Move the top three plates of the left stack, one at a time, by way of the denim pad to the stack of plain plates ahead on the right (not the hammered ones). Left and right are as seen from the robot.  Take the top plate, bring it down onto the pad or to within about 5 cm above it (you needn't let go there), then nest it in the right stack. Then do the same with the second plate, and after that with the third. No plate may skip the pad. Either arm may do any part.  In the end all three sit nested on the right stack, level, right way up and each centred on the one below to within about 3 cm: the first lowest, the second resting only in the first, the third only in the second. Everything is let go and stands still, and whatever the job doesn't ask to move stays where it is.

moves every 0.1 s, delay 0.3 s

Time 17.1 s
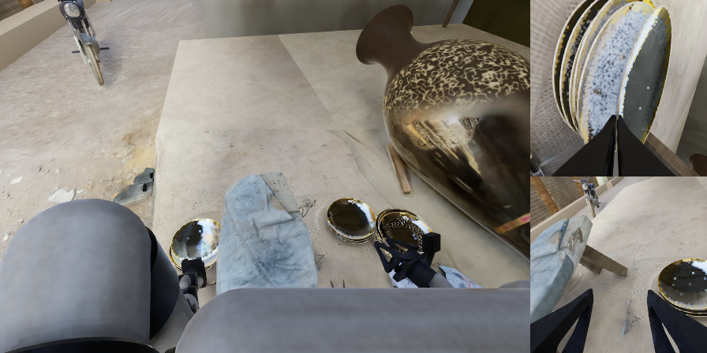C546 R579656337454519587587531539051e584602219 L434713348482560578488420559002e466610270

L482468500505503501498
L484469499505503501498
L485472498503503501498
L491483498
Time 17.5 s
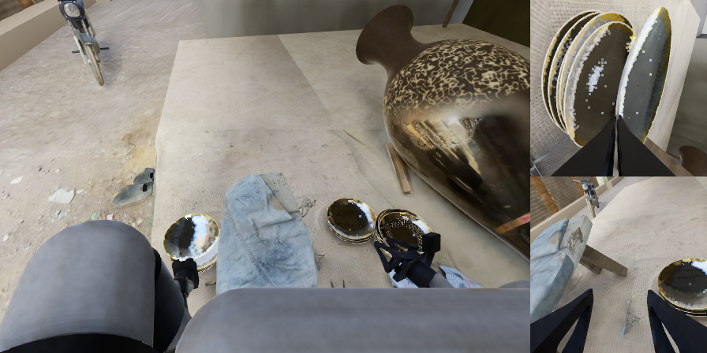C546 R579656337454519587587531539051e584602219 L429704346484555582490416554002e470614259

L495493500
hold
hold
R493497500496497505500 L496485501503504500498
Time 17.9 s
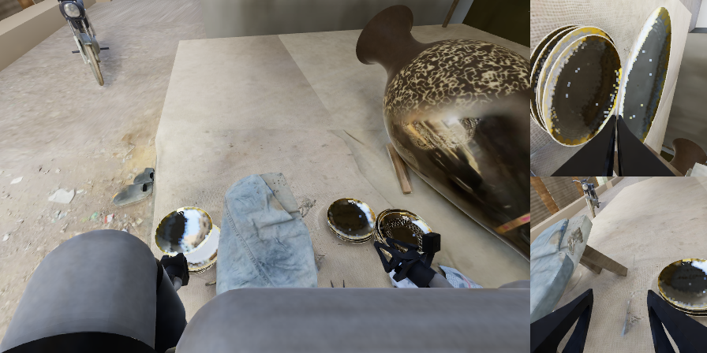C546 R579656337454519587587531539051e584602219 L425696346486552584492415552002e471615253

R486494500491496510500 L493471502504509501498
R484491501491495510500 L486462502505511503498
R485493500493496508500 L484462502505511503498
R488496498493496507500 L488465501504511503498
R488495499492497507500 L489465501504511503498
